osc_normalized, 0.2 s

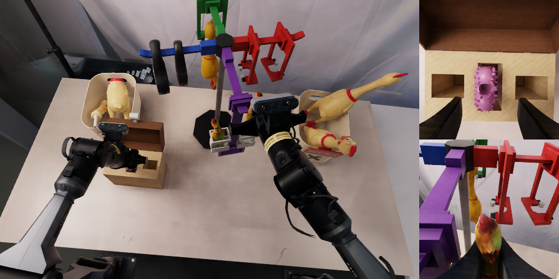R 393 -85 424, 91 24 -34, 26 -96 4, 11. L 312 272 195, 31 0 -95, -1 -100 0, 54. Camera 53 10 902, 44 2 -90, 9 -100 2

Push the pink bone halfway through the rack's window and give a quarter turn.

[-0.002, 0.005, -0.025, -0.008, -0.002, -0.002, 1.00, 0.010, -0.001, -0.026, 0.000, 0.018, 0.001, -0.09]
